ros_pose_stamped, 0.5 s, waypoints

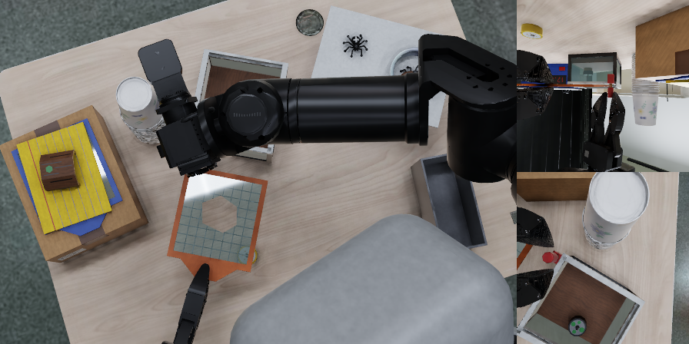R 404 74 117, 19 0 -98, 5 -100 1, 28. L 210 119 100, 83 -56 -6, 5 -4 100, 3. Camera 157 50 1233, 15 -5 -99, -31 -95 0
right_pose: {position: {x: 0.4038, y: 0.0745, z: 0.1170}, orientation: {x: 0.995, y: 0.028, z: 0.094, w: 0.001}}
right_gripper: {position: 0.0285}
left_pose: {position: {x: 0.2100, y: 0.1191, z: 0.1001}, orientation: {x: 0.643, y: 0.341, z: 0.322, w: 0.605}}
left_gripper: {position: 0.0030}

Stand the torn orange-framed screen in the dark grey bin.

right_pose: {position: {x: 0.4042, y: 0.0391, z: 0.1488}, orientation: {x: 0.992, y: 0.044, z: 0.114, w: -0.011}}
right_gripper: {position: 0.0924}
left_pose: {position: {x: 0.2106, y: 0.0946, z: 0.1749}, orientation: {x: 0.724, y: 0.293, z: 0.232, w: 0.581}}
left_gripper: {position: 0.0000}
